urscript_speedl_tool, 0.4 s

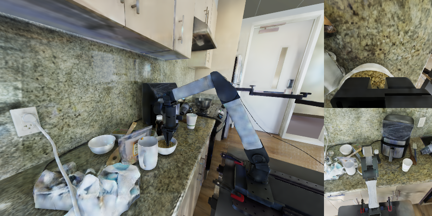R 38 335 532, 4 100 -2, 91 -4 -41, 3. Camera 392, 1 26 97, 100 -2 0

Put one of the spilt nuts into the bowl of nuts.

speedl(in_tool([0.002, 0.000, -0.001, 0.00, 0.01, 0.01]), a=5)
rq_move(255)
